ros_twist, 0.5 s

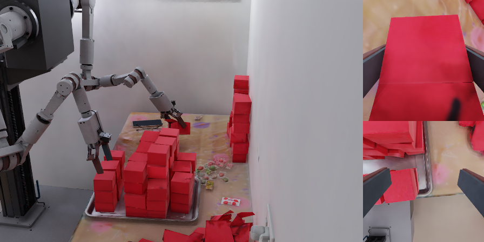R 389 -407 208, 25 1 -97, -3 -100 -2, 78. L 527 195 92, 52 14 -84, 71 -62 33, 75. Camera 886 -1699 990, -17 90 -41, 98 18 0

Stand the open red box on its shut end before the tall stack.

right_twist: {linear: {x: 0.000, y: 0.000, z: 0.000}, angular: {x: 0.00, y: 0.00, z: 0.00}}
right_gripper: {position: 0.078}
left_twist: {linear: {x: 0.120, y: -0.008, z: 0.093}, angular: {x: -1.17, y: 0.07, z: 0.90}}
left_gripper: {position: 0.071}
